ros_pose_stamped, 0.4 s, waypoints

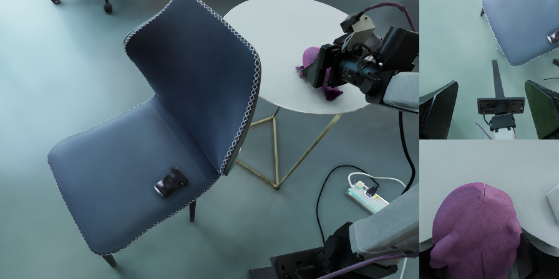R 453 -410 700, 90 20 -39, 21 -98 -1, 63. L 280 332 899, 45 -1 -89, 0 -100 1, 87. Camera 31 -6 1162, 47 -16 -87, -19 -98 8
right_pose: {position: {x: 0.4530, y: -0.4100, z: 0.7003}, orientation: {x: -0.831, y: -0.084, z: -0.546, w: 0.064}}
right_gripper: {position: 0.0633}
left_pose: {position: {x: 0.2804, y: 0.3323, z: 0.8988}, orientation: {x: 0.973, y: 0.000, z: 0.233, w: 0.004}}
left_gripper: {position: 0.0870}

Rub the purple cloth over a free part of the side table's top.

right_pose: {position: {x: 0.4523, y: -0.3852, z: 0.7018}, orientation: {x: -0.830, y: -0.108, z: -0.541, w: 0.084}}
right_gripper: {position: 0.0593}
left_pose: {position: {x: 0.2804, y: 0.3322, z: 0.8988}, orientation: {x: 0.973, y: -0.001, z: 0.233, w: 0.004}}
